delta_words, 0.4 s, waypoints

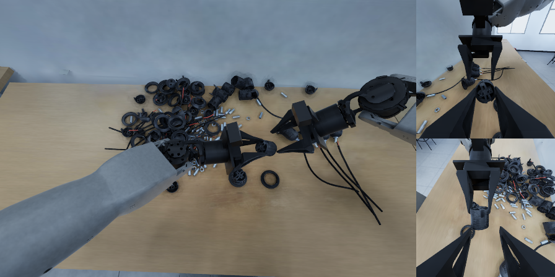R 175 438 196, -72 68 -10, -13 1 99, 53. L 127 441 178, 99 11 13, 14 -1 -99, 36. Base. Head 0 62. Camera 573, -1 91 42, 100 1 0

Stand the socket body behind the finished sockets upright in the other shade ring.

R right 28 down 7 away 58 tipaway 1 cw 9 open 1 L right 1 down 7 near 5 tipaway 1 cw 3 tipleft 10 close 12 B500500500 E500500
